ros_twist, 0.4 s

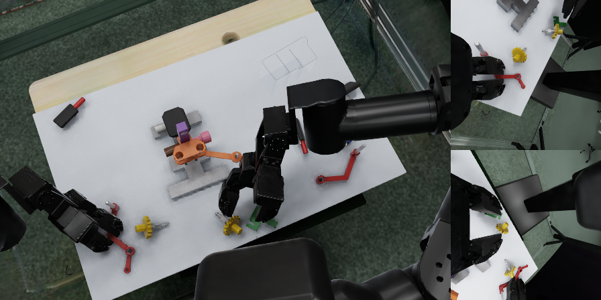R 231 -55 76, -43 40 -81, 52 84 14, 53. L 312 238 16, -43 -26 -87, -52 86 -1, 12. Camera 131 40 1046, 25 -12 -96, -39 -92 1

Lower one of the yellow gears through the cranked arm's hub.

right_twist: {linear: {x: 0.005, y: -0.001, z: -0.001}, angular: {x: 0.36, y: -0.16, z: 0.58}}
right_gripper: {position: 0.053}
left_twist: {linear: {x: 0.000, y: 0.000, z: 0.000}, angular: {x: 0.00, y: 0.00, z: 0.00}}
left_gripper: {position: 0.000}
